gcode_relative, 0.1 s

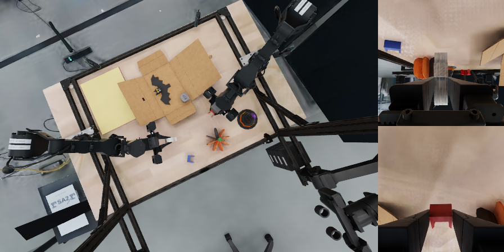R -120 -169 53, -16 47 -87, -94 -33 0, 28. L -158 94 94, -21 -84 -51, 97 -24 -1, 18. Camera -201 4 871, 8 -3 -100, -43 -90 -1

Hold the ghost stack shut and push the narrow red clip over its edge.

T1 G91 G1 X-0.9 Y2.1 Z3.0 A0.0 B-0.2 C-0.8 S0.0
T2 G91 G1 X3.0 Y-3.4 Z4.7 A0.0 B0.0 C-0.3 S0.0
